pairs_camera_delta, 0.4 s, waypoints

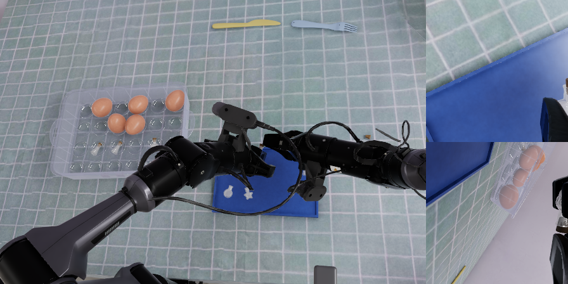R 110 -1 800, -76 -18 62, -61 -11 -79, 0. L 84 25 806, 56 -1 83, 78 33 -53, 19. Camera 863, -21 -38 -90

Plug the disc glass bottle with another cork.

R: position x=+35 y=-9 z=-10 rotation rx=-3.4 ry=+5.2 rz=+4.8 grip=+13 | L: position x=-72 y=-2 z=+20 rotation rx=-2.3 ry=-7.5 rz=-2.7 grip=-6
